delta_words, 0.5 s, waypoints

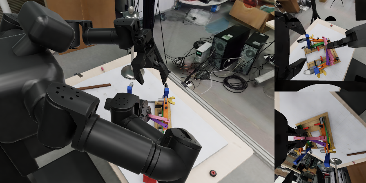R 47 845 716, 29 83 48, 22 -54 81, 14. L 82 782 843, 30 94 -16, -86 34 37, 108. Camera 977, 0 70 72, 100 0 0

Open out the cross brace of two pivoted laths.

R left 2 down 3 near 1 tipnear 1 ccw 1 tipright 1 close 14 L right 0 close 1
